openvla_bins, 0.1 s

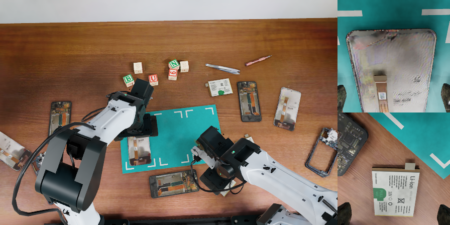R 151 184 838, -2 35 94, 69 -67 26, 82. L -104 69 916, -1 34 94, 99 -12 5, 90. Camera 907, 1 -35 -94

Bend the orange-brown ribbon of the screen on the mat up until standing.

128 128 128 128 128 128 224 126 128 130 126 128 128 248
